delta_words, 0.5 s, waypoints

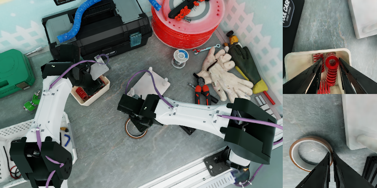R 15 739 137, -6 100 6, 77 1 63, 8. L -168 699 285, 37 90 23, 61 -5 -79, 40. Camera 753, 0 95 32, 100 0 0

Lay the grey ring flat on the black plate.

R right 1 up 48 near 2 tipaway 0 close 8
